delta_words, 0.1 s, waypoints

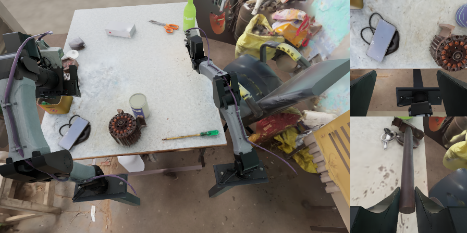R 107 771 889, -2 26 96, 95 -30 10, 20. L -403 539 396, -6 86 50, 100 3 7, 87. Camera 861, -1 87 49, 100 2 0

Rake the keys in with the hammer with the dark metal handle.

R left 5 down 29 near 8 tipnear 3 ccw 1 close 20 L right 0 tipaway 0
